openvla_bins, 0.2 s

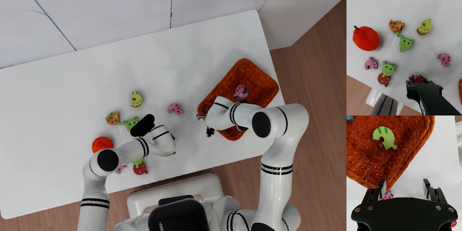R 132 29 1288, 0 13 99, -9 99 -13, 62. L -34 113 1376, 0 14 99, 75 -65 9, 49. Camera 1417, 0 -13 -99

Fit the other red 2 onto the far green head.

128 128 128 128 128 128 254 100 118 124 128 131 159 154
